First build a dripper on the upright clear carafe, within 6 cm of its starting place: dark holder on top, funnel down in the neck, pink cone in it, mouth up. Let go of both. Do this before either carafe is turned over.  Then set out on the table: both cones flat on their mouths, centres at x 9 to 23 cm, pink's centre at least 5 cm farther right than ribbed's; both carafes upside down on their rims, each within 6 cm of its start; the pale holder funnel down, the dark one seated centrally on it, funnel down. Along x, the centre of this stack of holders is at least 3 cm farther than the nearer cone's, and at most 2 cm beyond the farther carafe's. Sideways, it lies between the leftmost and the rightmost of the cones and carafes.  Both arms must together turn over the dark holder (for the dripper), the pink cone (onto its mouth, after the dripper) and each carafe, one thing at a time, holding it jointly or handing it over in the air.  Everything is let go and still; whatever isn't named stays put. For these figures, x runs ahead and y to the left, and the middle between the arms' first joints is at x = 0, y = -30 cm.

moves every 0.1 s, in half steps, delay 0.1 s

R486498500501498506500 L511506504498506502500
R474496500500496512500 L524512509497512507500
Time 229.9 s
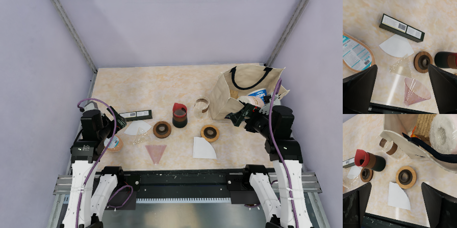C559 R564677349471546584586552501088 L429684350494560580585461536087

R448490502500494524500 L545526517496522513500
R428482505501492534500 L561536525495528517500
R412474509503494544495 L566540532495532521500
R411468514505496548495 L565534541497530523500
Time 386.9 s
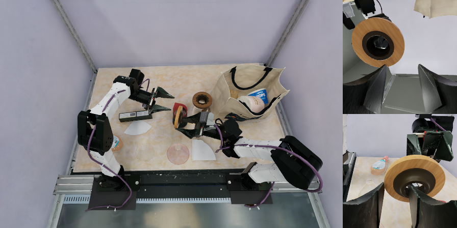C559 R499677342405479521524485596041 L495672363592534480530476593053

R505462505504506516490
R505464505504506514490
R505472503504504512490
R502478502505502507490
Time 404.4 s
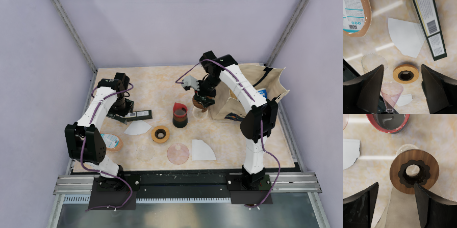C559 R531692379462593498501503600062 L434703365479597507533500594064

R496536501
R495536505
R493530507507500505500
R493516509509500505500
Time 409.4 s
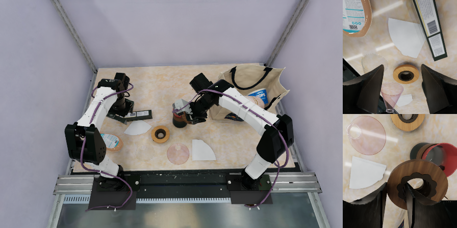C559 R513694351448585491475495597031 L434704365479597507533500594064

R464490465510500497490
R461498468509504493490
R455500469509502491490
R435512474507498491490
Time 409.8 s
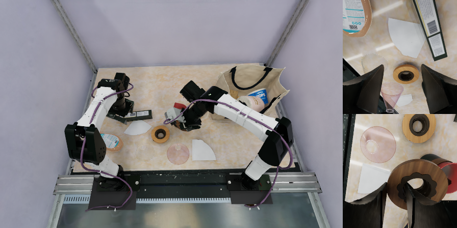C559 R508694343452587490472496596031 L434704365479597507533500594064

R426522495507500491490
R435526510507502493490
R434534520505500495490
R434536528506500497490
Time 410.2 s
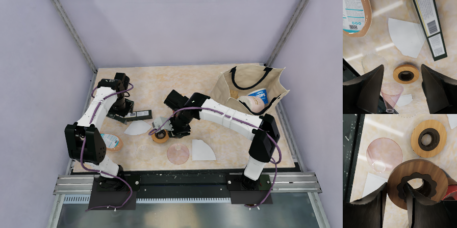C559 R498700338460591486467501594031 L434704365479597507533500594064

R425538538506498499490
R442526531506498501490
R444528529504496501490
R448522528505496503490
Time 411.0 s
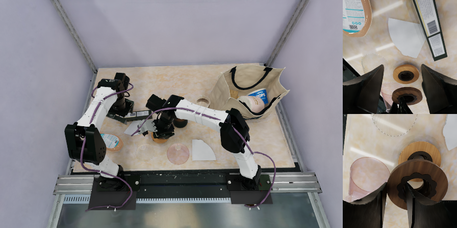C559 R482714343467592482465506593031 L434704365479597507533500594064

R476504516505496505490
R480500517507496507490
R488502514507498505490
R488504512507498507490
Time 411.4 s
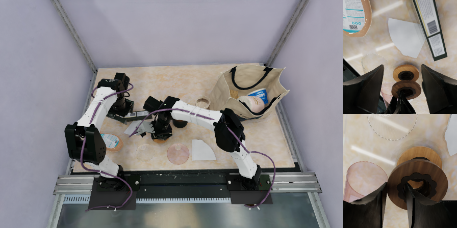C559 R481716344468593481464507593031 L434704365479597507533500594064

R488510512507498507490
R490514512507498505490
R493516509505498503490
R497520507
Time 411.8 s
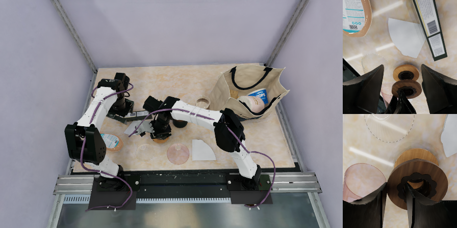C559 R479716345466592482464505593031 L434704365479597507533500594064

R499522506
R501520506
R501516506
R501512506
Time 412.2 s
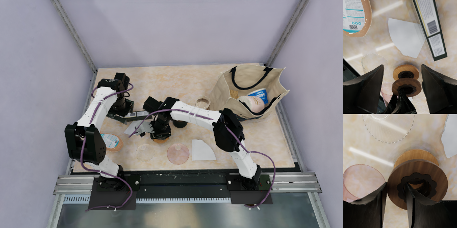C559 R479718345466592482464505593031 L434704365479597507533500594064

R501510506
R501510506
R501510506
R501508506
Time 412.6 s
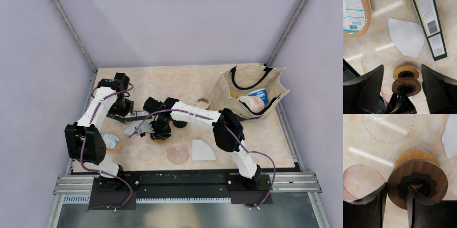C559 R480719345466592482464505593031 L434704365479597507533500594064

R499502506
R497498507
R499496506
R501494504
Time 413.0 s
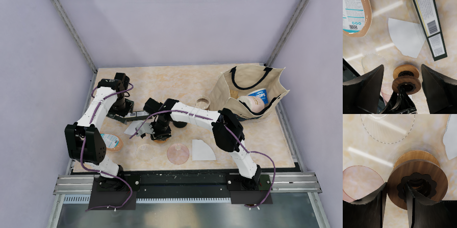C559 R479720345465592483463504593031 L434704365479597507533500594064

R503496504
R502496502
R502496502
R502496502
R502496502
R502496500
R500496500
R500496498
R500496500
R500496500
R502496500
R500496500
R500496500
hold
R498498500
R494502501498500498490
R492506501
R488510504495500497490
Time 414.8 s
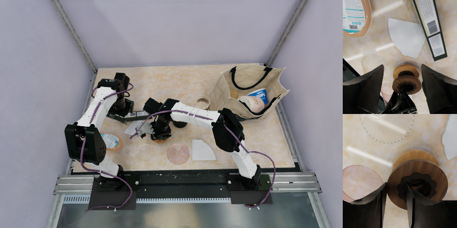C559 R479719345466592483463504593031 L434704365479597507533500594064

R484516504
R486524504495500497490
R492532499495500495490
R496530499495500495490
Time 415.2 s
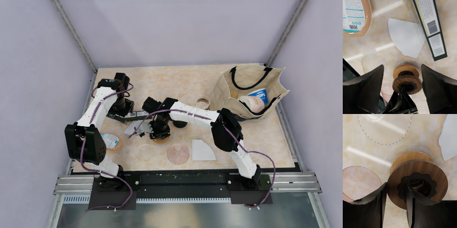C559 R478719346466592483463504593031 L434704365479597507533500594064

R494528499
R494524501
R494522501
R494520501
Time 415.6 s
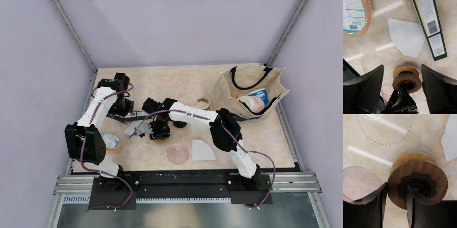C559 R478721346467593482463505593031 L434704365479597507533500594064

R494520501
R494518499
R494508501
R494498501
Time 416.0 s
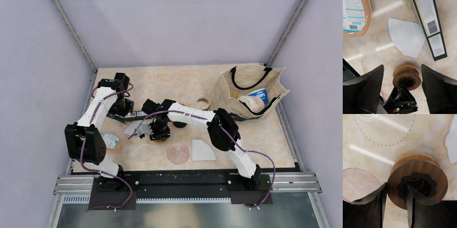C559 R478724346469593481463506593031 L434704365479597507533500594064

R494494501
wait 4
R500504498
R500506498
R500512498
R499518496
R499518496
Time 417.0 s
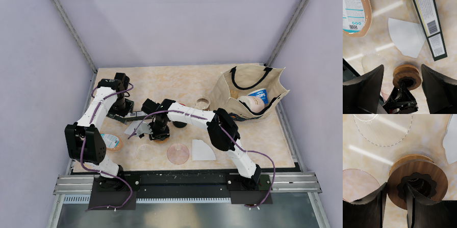C559 R477723346468593482463505593031 L434704365479597507533500594064

R503522493
R505526493
R507526491
R509524491
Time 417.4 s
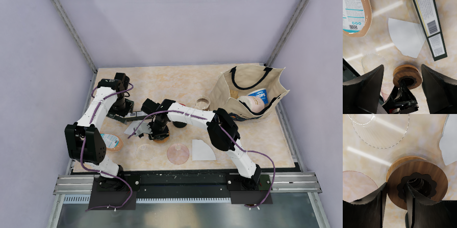C559 R476723347466592483463504593031 L434704365479597507533500594064

R511522490
R511522490
R510522488
R511522490
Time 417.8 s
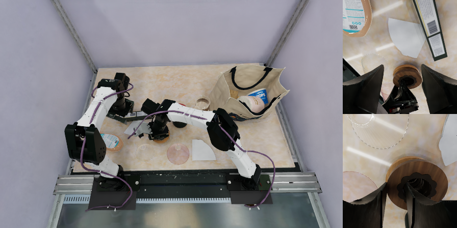C559 R476724347466592482463504593031 L434704365479597507533500594064

R511518490
R511518490
R511518490
R513518490495500495490
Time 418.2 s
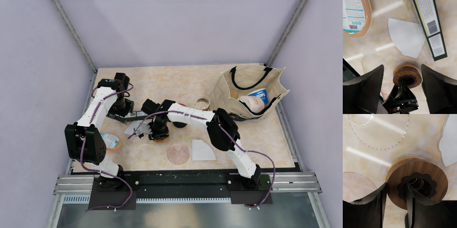C559 R476724347466592483463504593031 L434704365479597507533500594064

R513512490495500495490
R513506490495500495490
R511496490495500495490
R511486490495500495490
R513480490495500495490
R511474490
R507480493
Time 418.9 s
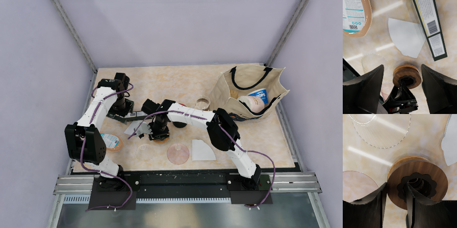C559 R477724346467593481463505593031 L434704365479597507533500594064

R502488498
R500492498
R500496498
R500500498
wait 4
R500504498
R500506498
R500512498
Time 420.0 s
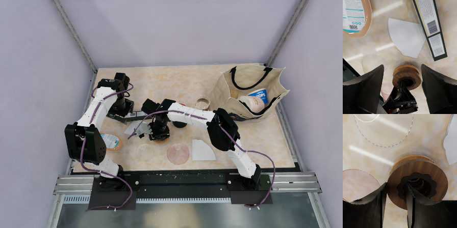C559 R477723346468593481463506593031 L434704365479597507533500594064

R502516498
R500516498
R500516498
R500510498
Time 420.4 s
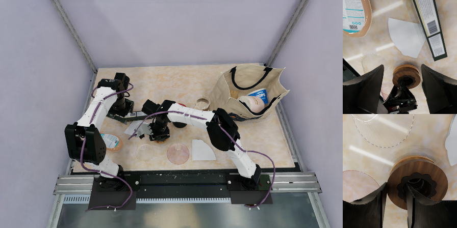C559 R477725346468593481463506593031 L434704365479597507533500594064

R500510498
R502508498
R502506498
R502508498
R502506498
R500506498
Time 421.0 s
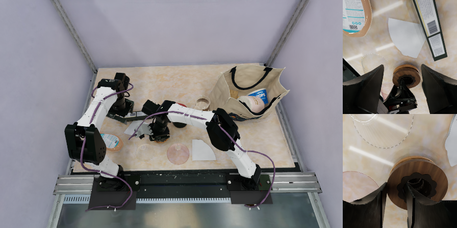C559 R477725346467593481463506593031 L434704365479597507533500594064

R502506498
R502506498
R502506498
R502504498
R502504498
R502504498
R502504498
R502504498
R502504498500500500533 L504498501499506496500
R502504498500500500533 L507494505499512494500
R502502498500500500531 L515486508500524488500
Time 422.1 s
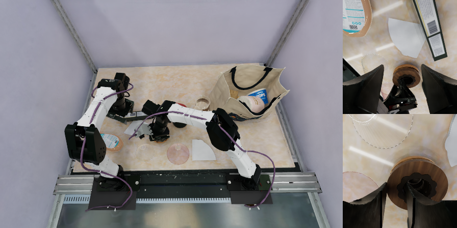C559 R477726346467593481463506593046 L434704365479597507534500594064

R498490500 L524478512502534484500
R494478503 L531470517505544479500
R494468503 L534466523506548475500
R494450503 L534466523506550475500
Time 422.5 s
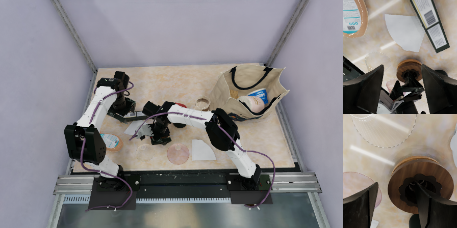C559 R478727345468593480463507593063 L437702366485598509547499588064

R494432503 L536466525506552473500
R501418504501504506500 L536468525504554473500
R510414502499508508500 L538470524502554473500
R530414499496516513500 L538474521502554473500
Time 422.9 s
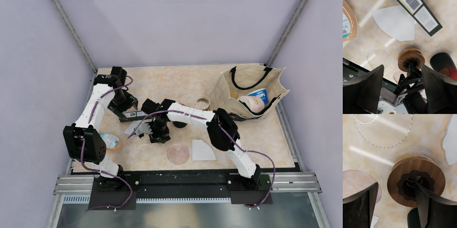C559 R477723346468593480464507593063 L441697369497599515565491575064

R541400502497524521500 L537474519502554473500
R553388504496532529500 L540476510504554475500
R555388514498538537500 L544478507506554475500
R552394520496542541500 L555490492515550479500
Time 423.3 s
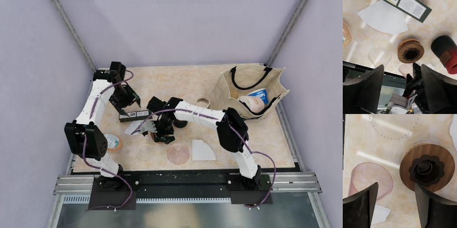C559 R484716343462590480472510596063 L446693371510598515580483558064

R550404521494544541500 L566500480522546483500
R545410517494542541500 L576512466533538489509
R541414518496540541500 L582512457543532491509
R531422516500534536500 L571506473543522491506
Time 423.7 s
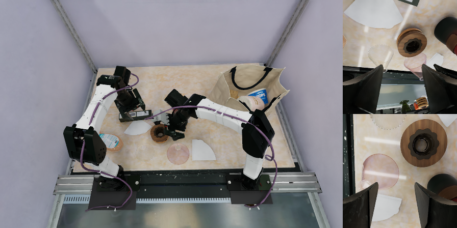C559 R496705344445582487494512599063 L455696362518597519590476537072

R527422516499532535500 L564508484548514495506
R529424516499532535500 L563516490548506497506
R533430515499530533500 L559524489544502499505
R539426516499534533507 L567518486546502497506
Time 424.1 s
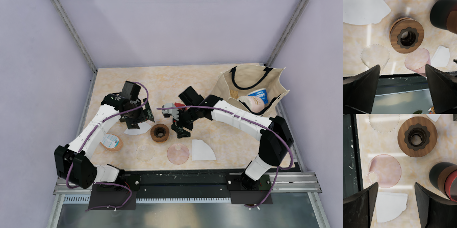C559 R500700344435576493506515599063 L463699354520593532593471524077

R541422516499534535507 L569512491550500496505
R537428515499530533505 L564510496546498497500
R543424514499534535506 L569508502549494501500
R549420515498538537505 L575502511553490504500
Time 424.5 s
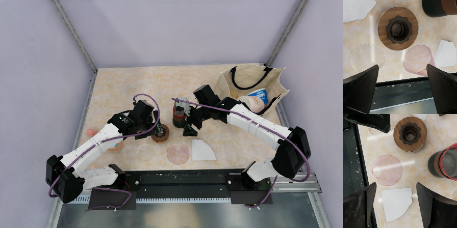C559 R507693345426567502520519596070 L472704346521586547595471510082

R559416513496542539509 L581496526556486512505
R563408515496546541506 L584490536555482516505
R561408515496546543508 L580482561554474520500
R561412513496544541505 L582466572556472522500
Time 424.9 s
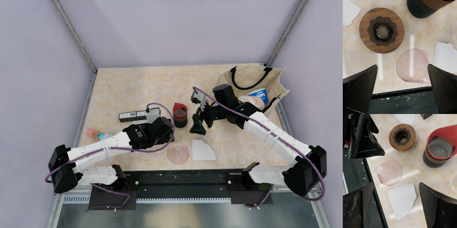C559 R518683346418554519539529587081 L484708345511576565599484502086

R562416511494544541505 L587448578558474519500
R565416512494544539500 L586446574558474521500
R566416510494544539500 L573454566552476522500
R566418508494542539500 L559462556548478523500
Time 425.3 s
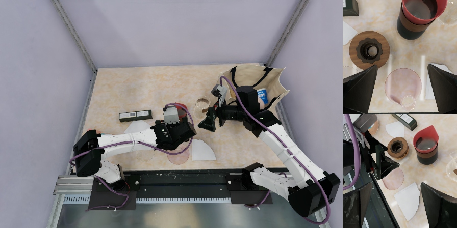C559 R529673347416540537552541574085 L498703354496559581600496508086

R566420506494542539500 L538470547538482521500
R566424506494542537500 L526476540531486516500
R543440504498530527500 L515480530524490511500
R539446504498526525500 L508486527517492505500
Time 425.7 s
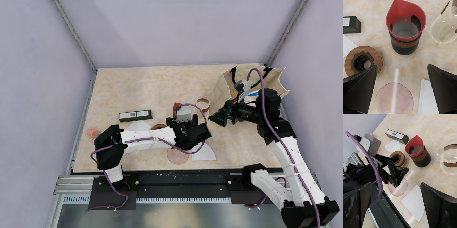C559 R538665348420530552559553561085 L503702358487548587599503513086

R535452503499522522500 L506492525512494502500
R541452506499524522500 L508494525508496501500
R533460505502520516500 L510494523508498499500
R525464502504516514500 L508498525508498499500
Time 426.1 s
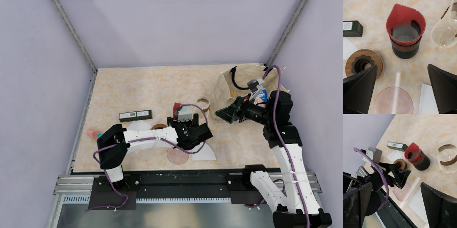C559 R544659349425524561560563550085 L503701360486546588599505513086

R520464501506514511500 L506500527506498499500
R525464502507514509500 L504504526506498501500
R525466504507514507500 L501506522
R521466503509512507500 L501510520
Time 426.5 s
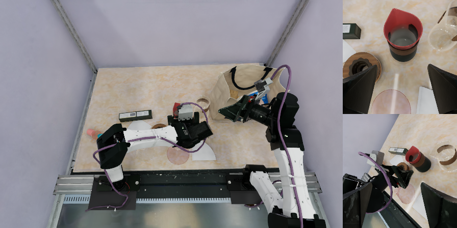C559 R546657348427520565559566546085 L504700362487544589599503513086

R519468503507512505500 L499512518
R520464501509512505500 L497514519
R518464501511512504500 L497514519
R514466500510510502500 L498512516
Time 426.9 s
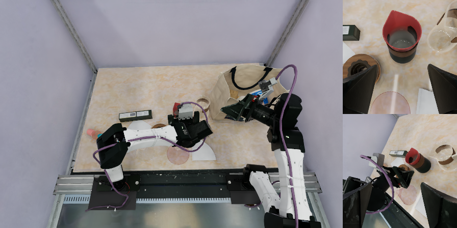C559 R549656349429519568559570541085 L504701363487544589599503513086

R508468499512506500500 L498510514
R508472501512504498500 L498512512
R508472501514504498500 L498512512
R509472503514506498500 L498512510
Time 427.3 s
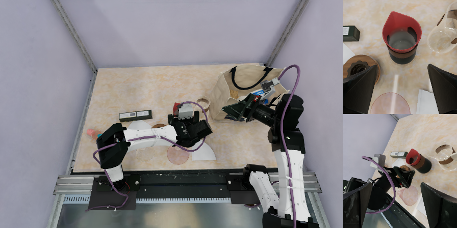C559 R549655348429519568558571541085 L504701363487544589599503513086

R506474501514504498500 L498510510
R504476501512504496500 L499506506
R505482503508504497500 L499502504
R503488504
